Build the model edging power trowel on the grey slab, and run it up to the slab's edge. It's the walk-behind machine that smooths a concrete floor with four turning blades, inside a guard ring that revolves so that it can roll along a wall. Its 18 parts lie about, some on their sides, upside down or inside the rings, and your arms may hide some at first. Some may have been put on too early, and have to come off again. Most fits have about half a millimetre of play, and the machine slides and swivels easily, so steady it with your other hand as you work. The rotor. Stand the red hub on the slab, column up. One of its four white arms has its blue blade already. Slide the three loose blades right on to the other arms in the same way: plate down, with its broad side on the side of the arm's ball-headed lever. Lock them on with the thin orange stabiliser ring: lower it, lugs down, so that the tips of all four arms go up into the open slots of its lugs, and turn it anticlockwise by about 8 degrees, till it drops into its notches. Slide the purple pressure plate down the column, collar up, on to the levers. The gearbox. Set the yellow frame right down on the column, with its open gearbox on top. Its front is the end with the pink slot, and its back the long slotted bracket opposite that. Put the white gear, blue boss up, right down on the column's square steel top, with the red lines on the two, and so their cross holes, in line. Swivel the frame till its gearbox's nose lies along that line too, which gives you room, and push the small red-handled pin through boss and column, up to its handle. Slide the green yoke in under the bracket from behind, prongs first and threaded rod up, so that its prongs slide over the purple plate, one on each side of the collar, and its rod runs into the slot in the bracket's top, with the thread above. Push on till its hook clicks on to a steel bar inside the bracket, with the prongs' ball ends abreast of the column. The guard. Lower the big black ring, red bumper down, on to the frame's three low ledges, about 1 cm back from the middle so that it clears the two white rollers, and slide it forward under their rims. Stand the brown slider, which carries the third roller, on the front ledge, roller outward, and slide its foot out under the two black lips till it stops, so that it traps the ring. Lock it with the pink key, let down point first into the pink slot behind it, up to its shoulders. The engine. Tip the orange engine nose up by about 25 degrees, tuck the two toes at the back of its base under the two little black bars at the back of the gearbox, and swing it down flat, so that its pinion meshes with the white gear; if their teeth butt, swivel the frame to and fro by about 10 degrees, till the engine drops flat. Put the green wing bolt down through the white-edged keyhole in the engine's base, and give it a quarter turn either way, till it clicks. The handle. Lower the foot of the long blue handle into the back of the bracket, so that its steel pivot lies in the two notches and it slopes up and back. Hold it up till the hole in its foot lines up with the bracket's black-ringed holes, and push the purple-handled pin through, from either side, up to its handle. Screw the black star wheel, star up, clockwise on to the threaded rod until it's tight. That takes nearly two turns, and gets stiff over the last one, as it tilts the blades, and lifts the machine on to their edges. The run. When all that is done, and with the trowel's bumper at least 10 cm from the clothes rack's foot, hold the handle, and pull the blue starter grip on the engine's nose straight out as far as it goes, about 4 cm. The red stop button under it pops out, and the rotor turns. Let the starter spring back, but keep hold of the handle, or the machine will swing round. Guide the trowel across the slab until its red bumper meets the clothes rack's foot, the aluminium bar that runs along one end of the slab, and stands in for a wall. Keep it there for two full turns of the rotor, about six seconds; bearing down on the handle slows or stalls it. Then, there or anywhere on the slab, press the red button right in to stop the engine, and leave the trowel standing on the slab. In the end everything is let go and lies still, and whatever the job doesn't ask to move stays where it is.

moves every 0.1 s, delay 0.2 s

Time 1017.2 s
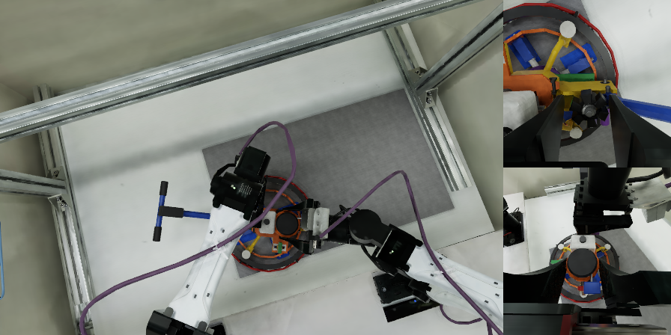C579 R517701257404527512512499599062 L493709259499600500401499514051

L498505500
L497505500499482502500
L497505500499463501500
L497505500499447501500
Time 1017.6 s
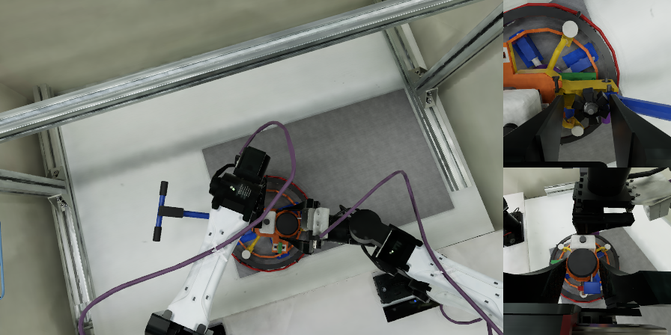C579 R517701257404527512512499599062 L493708259500600500401500513051

L497505500499438500500
L496504502499433500500
L496503504500431500500
L497504505500430500500
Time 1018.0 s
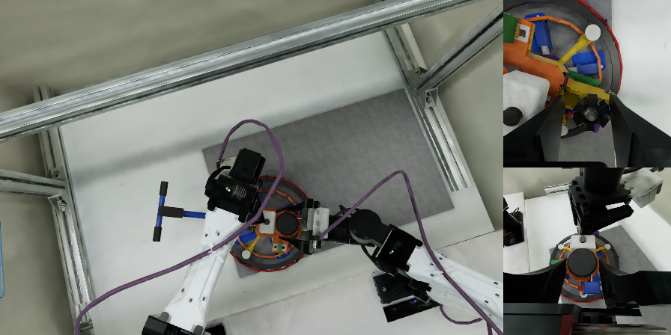C579 R517701257404527512512499599062 L494709258500600498404499471051

L498504505500429500500
L498505505500447500500
L497505506500466500500
L496506506500482501500
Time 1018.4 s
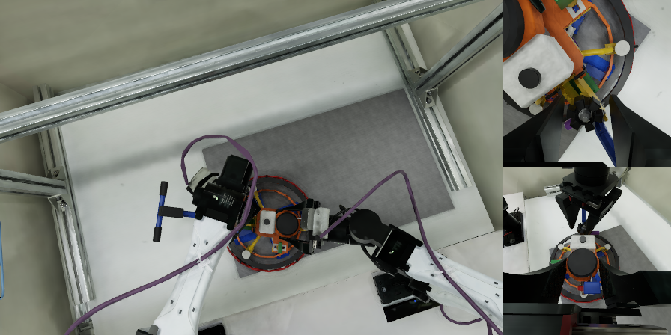C579 R517701257404527512512499599062 L494708257501600499439499421051

L495507505499490501500
L494508503499494501500
L494508502499496501500
L494507501499497501500
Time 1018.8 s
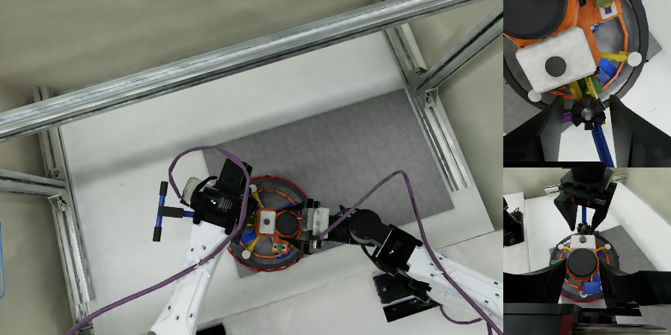C579 R517701257404527512512499599062 L495708259501600500456501410051

L496505501
L499503501
L500502500
L500502499
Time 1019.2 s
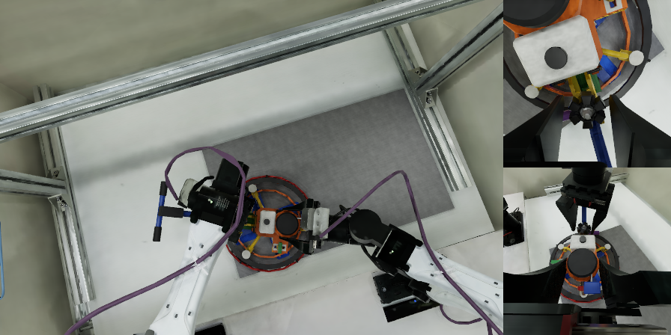C579 R517701257404527512512499599062 L494709259501600500460500409051

L500502499
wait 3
L499501500
L498501500
L497501500
L496501501
L497501500
L498501500
L499501500499501500460
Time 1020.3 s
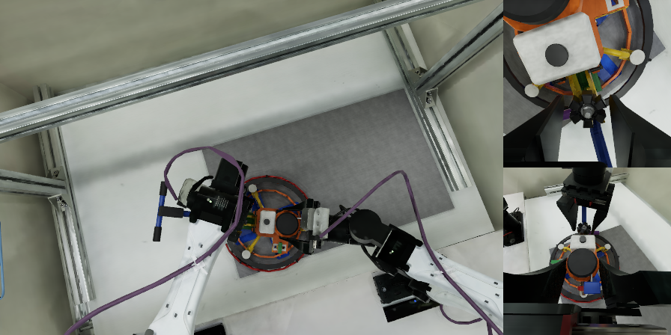C579 R517701257404527512512499599062 L493709259501600500460501408051

L499501500499501500460
L499501500499501501461
L499501500499500500463
L499501500500500500463
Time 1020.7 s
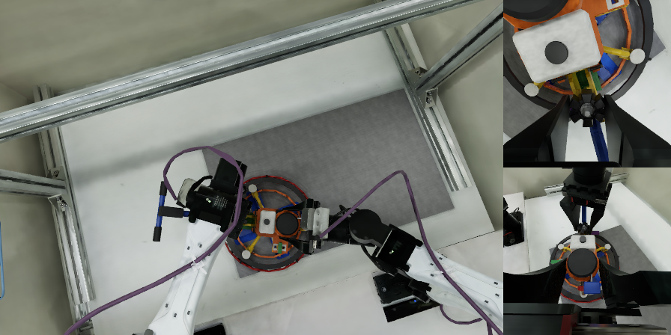C579 R517701257404527512512499599062 L493709260501600500460500408038

L499501500500500500463
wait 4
L499500500500515501490
L500500500500530501490
L500500500500542502490
L500500500500549502490
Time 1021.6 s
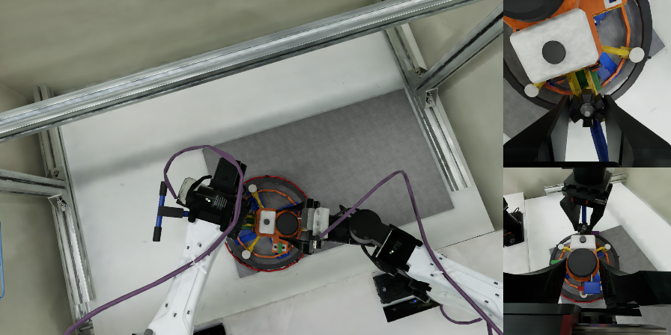C579 R517701257404527512512499599062 L493709259501600500455501411038

L501500499501553502490
L500500500501556502490
L500501500501557502490
L501501500501558502490
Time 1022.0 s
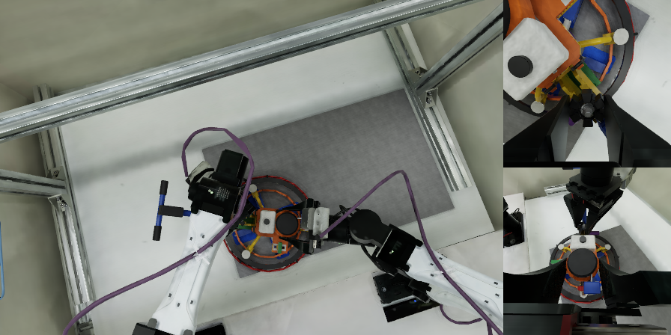C579 R517701257404526512512499599062 L492709260501600499424500435038

L501501500502559502490
L502501500502559502490
L502501500502545502490
L502501500501531502490
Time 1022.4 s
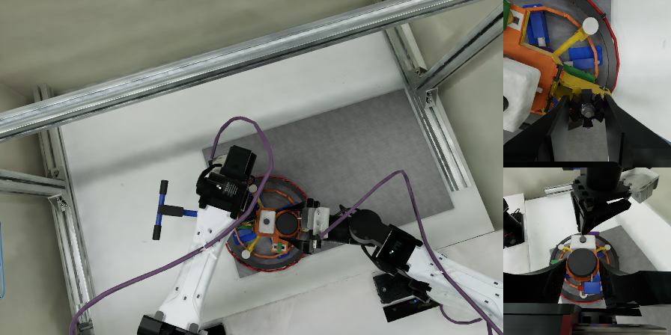C579 R517701257404526512512499599062 L491709260501600499402501480038

L502501500500518502490
L502501500500511502490
L503501500500508502490
L503501500500506502490
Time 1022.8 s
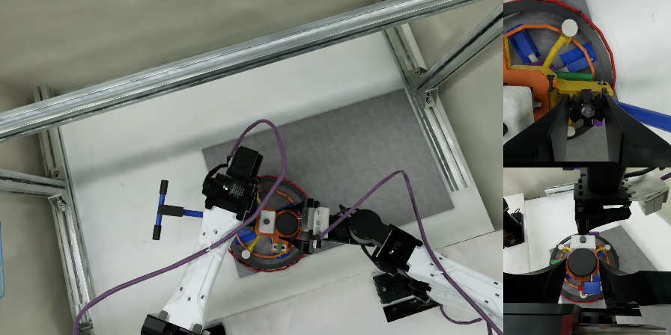C579 R517701257404526512512499599062 L491709260501600500400501507038

L503501500500504502490
L503501500
L502501500
L502501500
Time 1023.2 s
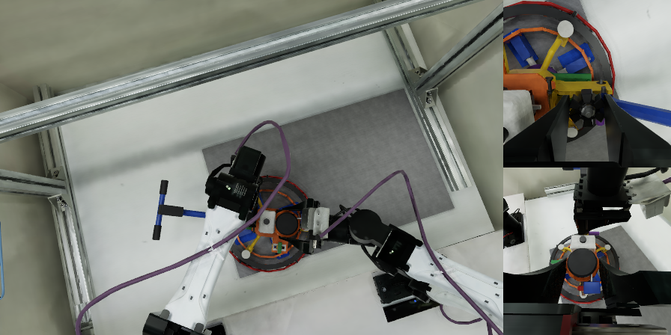C579 R517701257404526512512499599062 L491709260499600500401499512038

L502501500
L502501500
L502501500500500499514
L502501500500499499513
L502501500500499499512
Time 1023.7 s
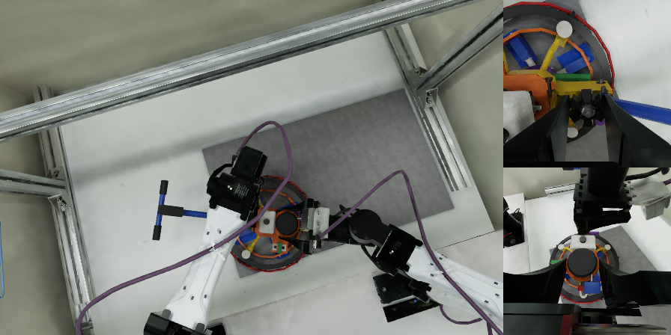C579 R517701257404526512512499599062 L491709260499600500401499513038

hold
L498498502
L499499501
L500498501
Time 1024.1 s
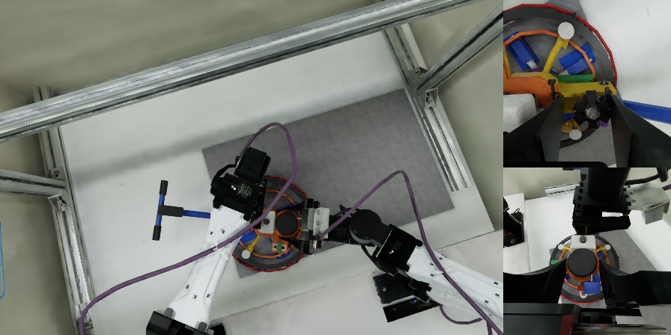C579 R517701257404526512512499599062 L492710259498600500401498515050

L500499501500480499500
L499499500500462499500
L499498500500446498500
L499498499500438498500
L500497499500434498500
L500492500502432499500
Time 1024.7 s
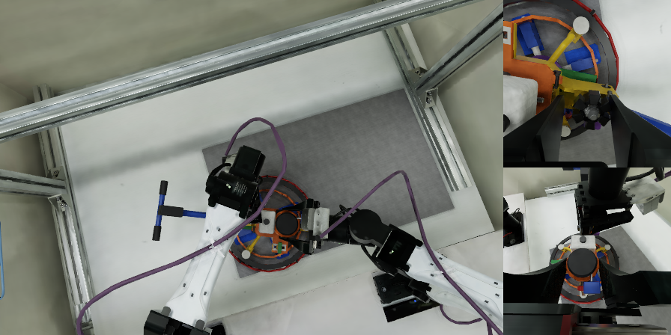C579 R517701257404526512512499599062 L493711259499600498401499484050

L500488503504431499500
L500486504505430500500
L500487506505448500500
L500488507505466500500
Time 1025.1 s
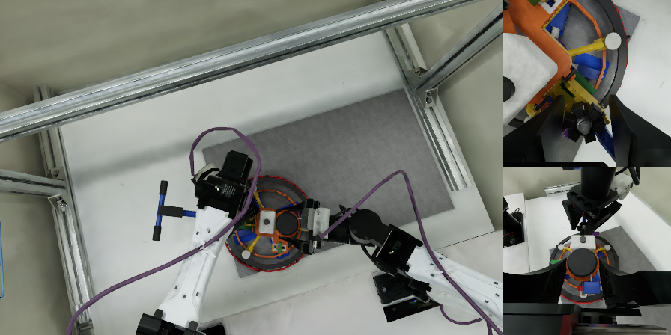C579 R517701257404526512512499599062 L492712257500600494428496431050

L500489505505482500500
L498490503504490500500
L498490501504494500500
L497489500504497500500
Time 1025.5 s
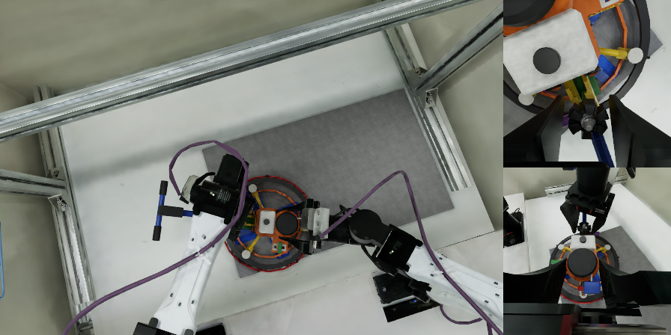C579 R517701257404526512512499599062 L493712259501600496455497411050

L497490500504498500500
L497493500
L498498500
L499502500
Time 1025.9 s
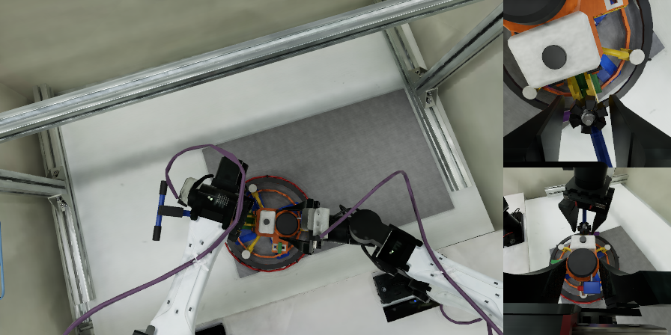C579 R517701257404526512512499599062 L493709259501600499459500409050

L499503500
L500502500
L500502500
L500502500
L500502500
L500502500
L500502500
L500502500
L500502500
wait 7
L499500500
L498499501
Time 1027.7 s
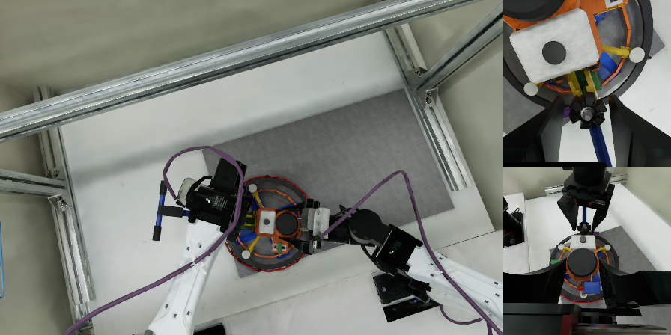C579 R517701257404526512512499599062 L493709259501600500459500409050

L498499501
L498499501
hold
L500498500500500500460
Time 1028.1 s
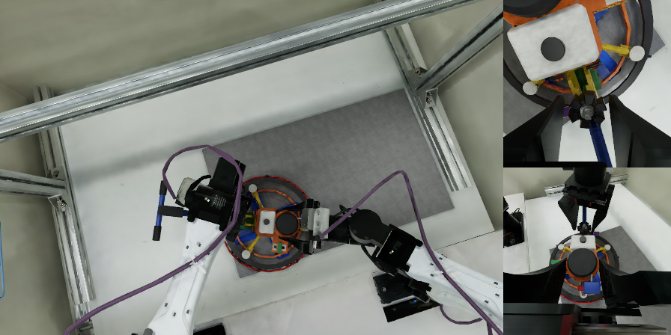C579 R517701257404526512512499599062 L492709260501600500459500409050

L500498500500500500460
L500498500500499500461
L500498500500499500462
L500498500500500500462
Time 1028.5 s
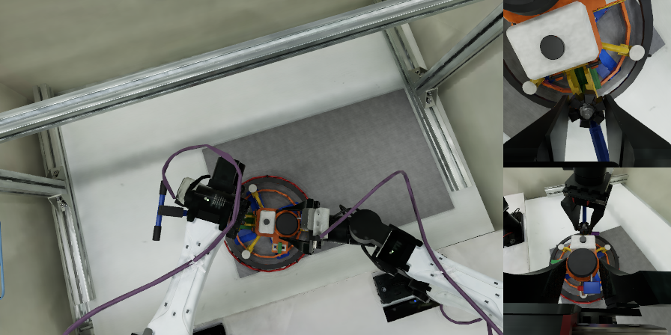C579 R517701257404526512512499599062 L492709260501600500459500409039

L502498500
L503498499
L504498499
L505498499
L505498499
L504498499
L503498500
L503498500
L503498499
L503498499
L503498500
L503498500
L503499500
L503499499
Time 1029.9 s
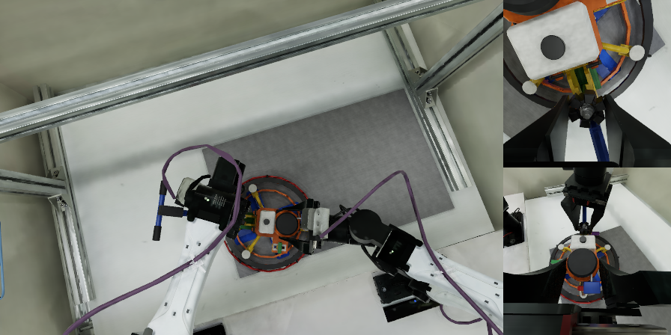C579 R517701257404526512512499599062 L492709260500600500459500409039

L503499500
L502499500
L502499500
L502499500
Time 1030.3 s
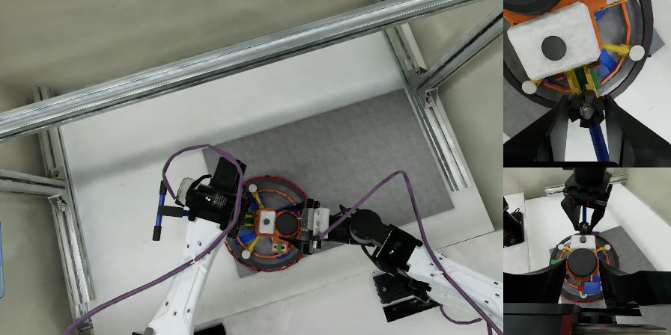C579 R517701257404526512512499599062 L492709260500600499460499408039

L502499500
hold
R500499500 L501499500500515500490
L501499500500530500490
L501499500500544500490
L501499500501552500490
L501500499501556500490
L501500499501558500490
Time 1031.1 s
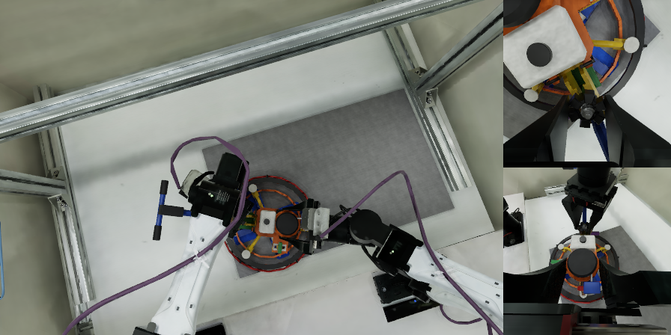C579 R517701257404526512512499599062 L492709260499600499441498419039

R500499500 L500500499500559500490
L500500500500559500490
L499500500500560500490
L498501500500560500490
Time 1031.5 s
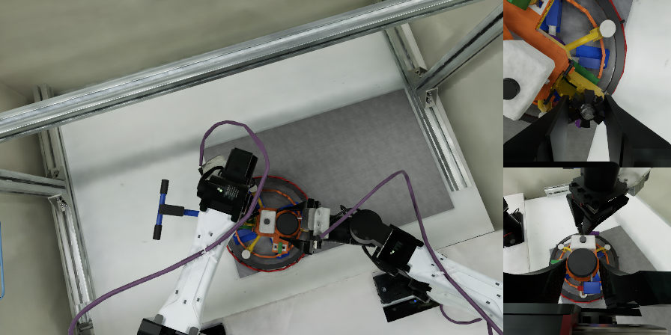C579 R517701257404526512512499599062 L492709260498600500410498456039

L498501500500545500490
L497501500499530500490
L497501500499518500490
L497501500499511500490
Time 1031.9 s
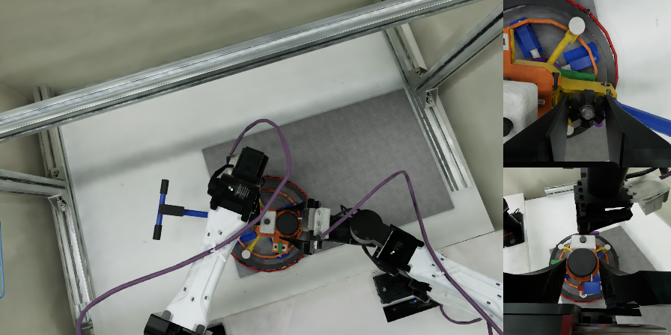C579 R517700257404526512512499599062 L493709260498600501400498501039

L497501500499508500490
L497501500499506500490
L497501500499504500490
L498501500
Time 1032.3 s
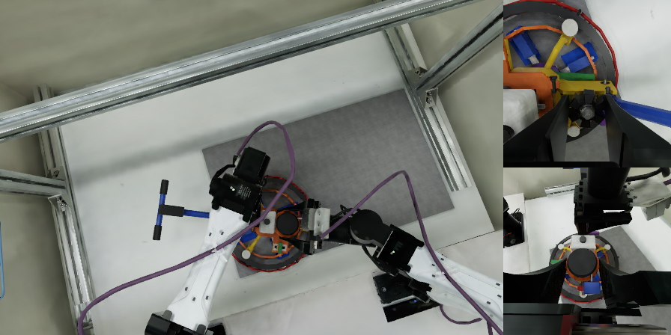C579 R517700257404526512512498599062 L493709260499600501401499511039

L498501500
L498501500
L498501500
L498501500
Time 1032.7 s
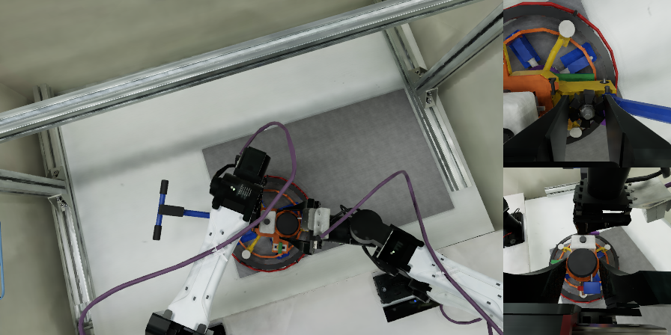C579 R517700257404526512512499599062 L493709260499600501401499515039

L498501500
hold
L500501500500499501514
L500501500500499501512
L500501500500499500511
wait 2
